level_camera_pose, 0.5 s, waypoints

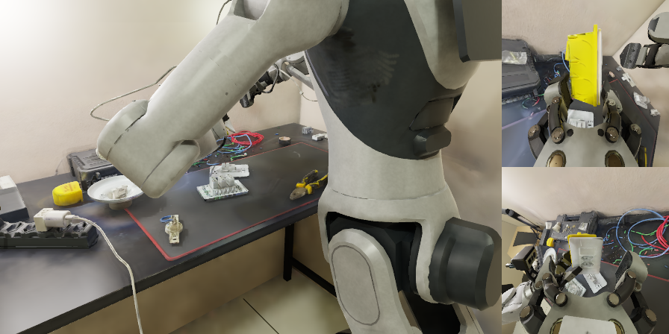R -67 208 1085, -85 47 23, 48 51 71, 117. L -109 274 1021, 1 19 98, 88 -47 8, 55. Camera 420, 0 38 93, 100 0 0
R483552521415547523548551571117 L473569505501519598588453508055

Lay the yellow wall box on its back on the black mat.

R472561522415548523549553570116 L473569505501519598588453508029
